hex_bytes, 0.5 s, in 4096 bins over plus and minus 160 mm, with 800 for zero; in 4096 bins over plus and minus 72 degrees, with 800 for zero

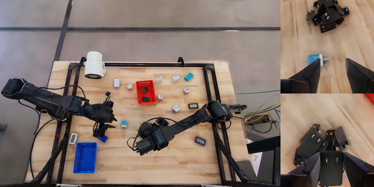R 59 946 197, -18 91 39, 61 -21 76, 29. L -132 908 232, 64 75 -14, -21 -1 -98, 31. Camera 1041, 1 91 41, 100 -1 0

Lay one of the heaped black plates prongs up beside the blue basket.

87274C74495992D83AB538A48B68248468B7B25ADD
